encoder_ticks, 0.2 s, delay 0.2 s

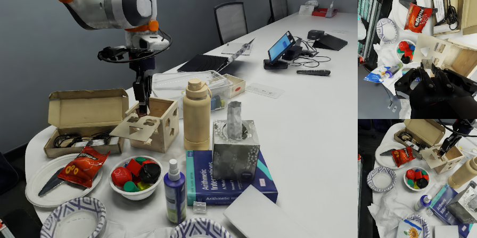R joints 21 12 -3 -119 -3 118 75, 495 147 202, -20 -11 -97, 81 54 -23, 29. Camera 69 -349 558, 65 55 -53, 63 -78 -4
2283,2179,2012,699,2018,3386,2898,29

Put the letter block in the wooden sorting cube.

2319,2205,2032,713,1895,3496,2817,0
